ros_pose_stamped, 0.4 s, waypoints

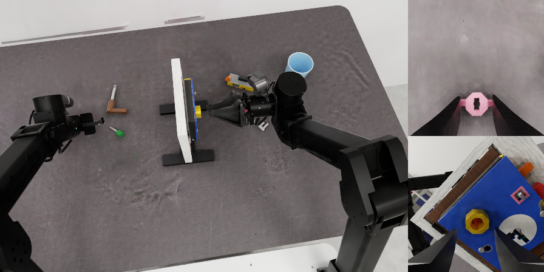R 426 -61 172, 4 100 0, 70 -3 -71, 39. L 513 322 19, 52 3 -86, 5 -100 -1, 33. Camera 149 -6 747, 35 -4 -94, -14 -99 -1
right_pose: {position: {x: 0.4258, y: -0.0606, z: 0.1722}, orientation: {x: -0.660, y: -0.256, z: -0.282, w: 0.647}}
right_gripper: {position: 0.0390}
left_pose: {position: {x: 0.5133, y: 0.3221, z: 0.0194}, orientation: {x: -0.963, y: -0.021, z: -0.268, w: 0.011}}
left_gripper: {position: 0.0326}

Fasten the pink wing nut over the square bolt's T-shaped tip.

right_pose: {position: {x: 0.3552, y: -0.0547, z: 0.1568}, orientation: {x: -0.662, y: -0.292, z: -0.366, w: 0.585}}
right_gripper: {position: 0.0307}
left_pose: {position: {x: 0.4903, y: 0.2783, z: 0.0467}, orientation: {x: -0.951, y: -0.042, z: -0.290, w: -0.101}}
left_gripper: {position: 0.0000}
